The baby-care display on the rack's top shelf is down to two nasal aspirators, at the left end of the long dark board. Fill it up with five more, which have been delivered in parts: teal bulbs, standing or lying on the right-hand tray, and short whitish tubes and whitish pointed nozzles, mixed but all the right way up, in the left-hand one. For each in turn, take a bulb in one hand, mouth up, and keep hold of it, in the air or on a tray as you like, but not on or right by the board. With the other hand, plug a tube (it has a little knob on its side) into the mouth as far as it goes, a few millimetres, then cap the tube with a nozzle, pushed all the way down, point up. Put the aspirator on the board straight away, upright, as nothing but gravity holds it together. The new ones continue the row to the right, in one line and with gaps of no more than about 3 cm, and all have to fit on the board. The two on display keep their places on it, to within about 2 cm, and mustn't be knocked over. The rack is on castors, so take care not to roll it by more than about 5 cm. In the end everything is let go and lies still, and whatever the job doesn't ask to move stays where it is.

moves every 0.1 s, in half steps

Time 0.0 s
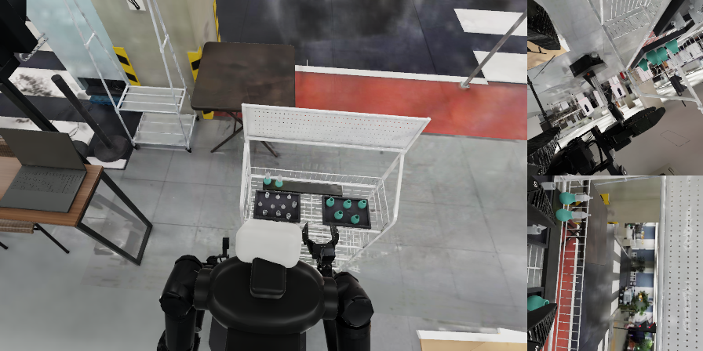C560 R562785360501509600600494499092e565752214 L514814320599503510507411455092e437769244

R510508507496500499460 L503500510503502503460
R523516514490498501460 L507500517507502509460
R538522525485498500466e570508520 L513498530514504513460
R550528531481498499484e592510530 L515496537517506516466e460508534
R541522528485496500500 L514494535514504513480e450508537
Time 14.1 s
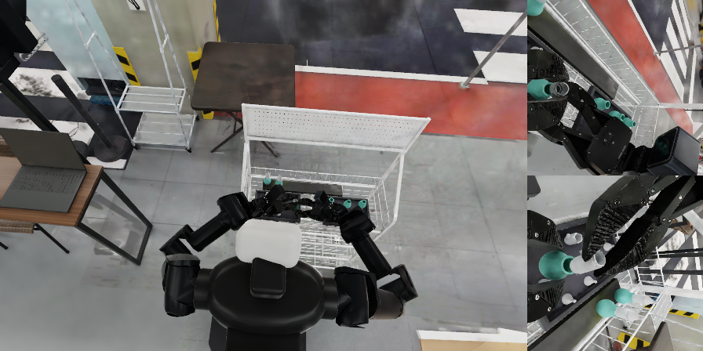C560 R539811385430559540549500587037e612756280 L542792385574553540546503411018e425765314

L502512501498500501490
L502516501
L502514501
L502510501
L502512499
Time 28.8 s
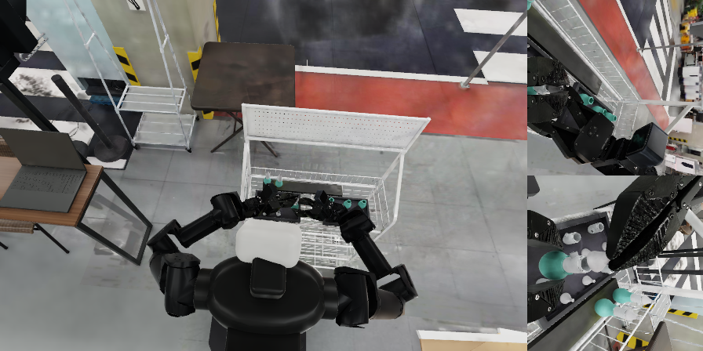C560 R539811385430559540549499587037e612756280 L541785384581543539544498410006e414759317

R503506497
R501506498
R501506498
R501506498
R501504498
R501504498
R501504498
R499504498
R499504498
R501504498
R501504498
R501504498
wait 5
L500504500499500502495
L498510499497500505495
L500508500
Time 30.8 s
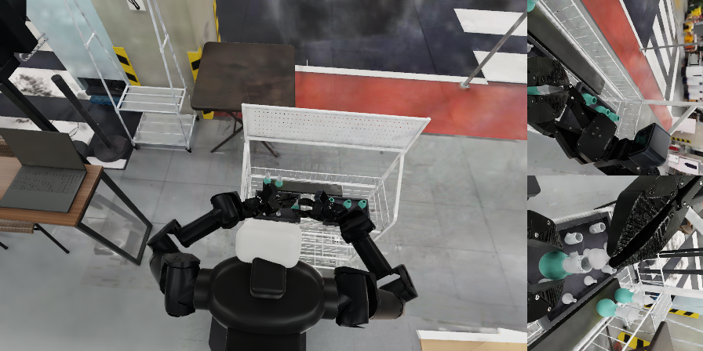C560 R539811385430559540549500587037e612756280 L540786384581545539544497410006e414759317

L502508501
L503508503
L505508503
L507504502
L507504502
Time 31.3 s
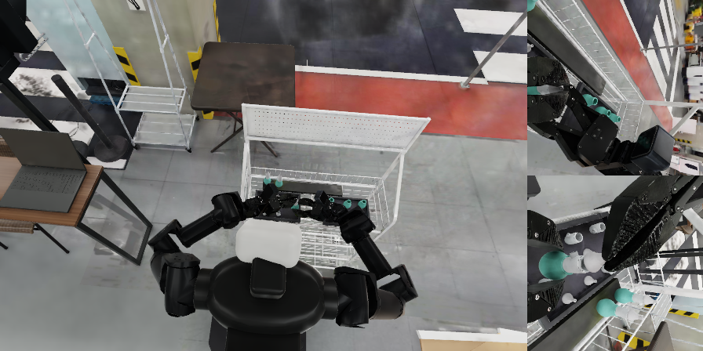C560 R539811385430559540549500587037e612756280 L541788384580545539545497411006e415759318

L506502500499500502495
L508504500498500507495
L505502505495500512495
R496496501 L502502508492502515495
R496496501 L502502508489500522495
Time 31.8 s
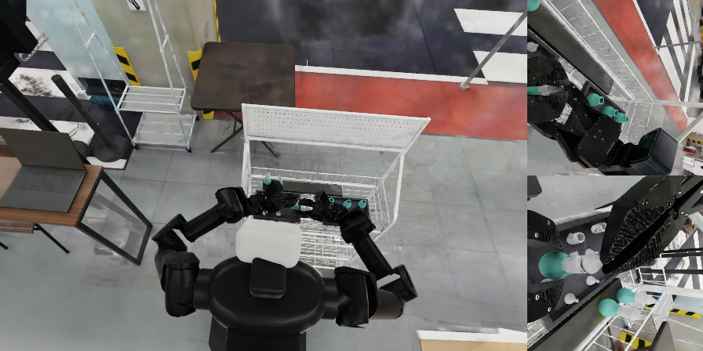C560 R540812385430560540549500587037e612756279 L542789384577552536544497410006e419758322

R496496501 L504504505489500526495
R497494503 L505502505489500526495
R499494502 L504504505487500527495
R499494502 L504502505492500517495
R499494502 L501500504
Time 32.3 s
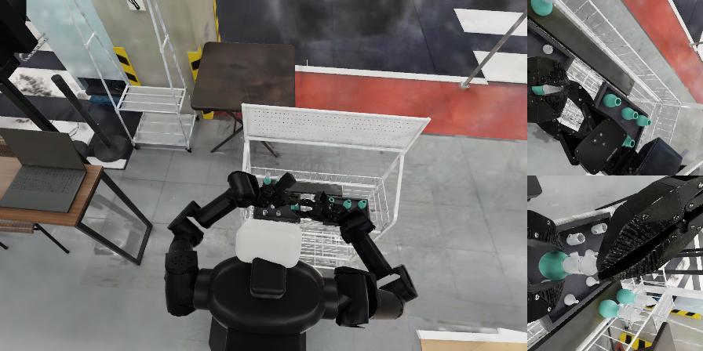C560 R539812385430560539549500587037e612756280 L543789385564571530545498411006e433753333

R499496502
R499496502
R499496502
R499496502
R499496502
R499496502
hold
L498502501500500500521
L498502501500500500521
L498502501500500500516
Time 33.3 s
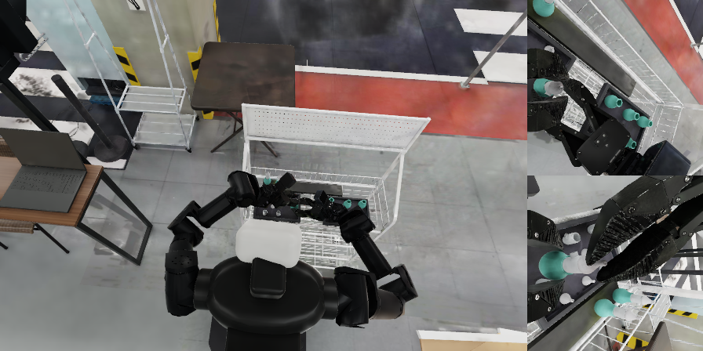C560 R539811385430559540549499587037e612756280 L542790385563571530545498411022e433753333

R503508497 L502498499500500500506
R503508497
R503506497
R503506497 L502496499
R501504498 L502496499
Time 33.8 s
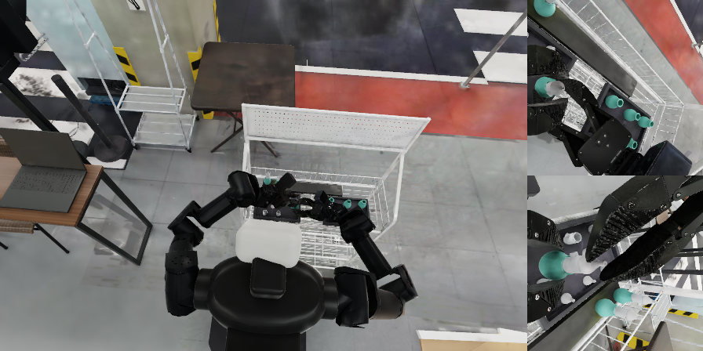C560 R539811385430559540549500587037e612756280 L542790385563572530545498411025e433753333

R501504498 L502496499
L498486499
L493478496
L479484500502500499510
L468498503502500499510e454478507
R500502508500504500490 L463532508501500502507e447478503
